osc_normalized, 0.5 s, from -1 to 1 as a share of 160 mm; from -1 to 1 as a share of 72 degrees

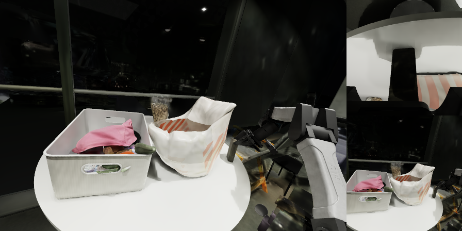R 415 -299 122, 44 35 -83, -61 79 0, 44. Camera 88 404 415, 76 -58 -30, -55 -81 18

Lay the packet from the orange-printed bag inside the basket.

[0.000, 0.002, -0.002, 0.000, 0.000, 0.000, -0.98]
